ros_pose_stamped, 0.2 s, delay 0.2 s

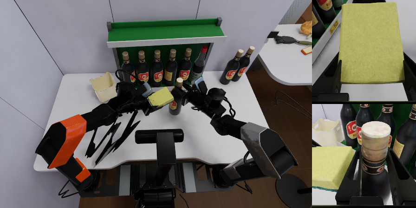R 335 -99 256, 76 64 -8, 64 -77 -1, 28. L 288 -9 206, 40 -83 -40, -90 -43 0, 64. Camera -131 23 838, 54 -3 -84, -2 -100 2
right_pose: {position: {x: 0.3346, y: -0.0992, z: 0.2558}, orientation: {x: -0.693, y: -0.249, z: -0.635, w: 0.234}}
right_gripper: {position: 0.0276}
left_pose: {position: {x: 0.2883, y: -0.0089, z: 0.2064}, orientation: {x: 0.706, y: -0.446, z: 0.466, w: 0.292}}
left_gripper: {position: 0.0638}

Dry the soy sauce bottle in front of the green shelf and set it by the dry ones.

right_pose: {position: {x: 0.3320, y: -0.1009, z: 0.2883}, orientation: {x: -0.658, y: -0.244, z: -0.671, w: 0.240}}
right_gripper: {position: 0.0000}
left_pose: {position: {x: 0.2882, y: -0.0090, z: 0.2064}, orientation: {x: 0.706, y: -0.446, z: 0.466, w: 0.292}}
left_gripper: {position: 0.0235}
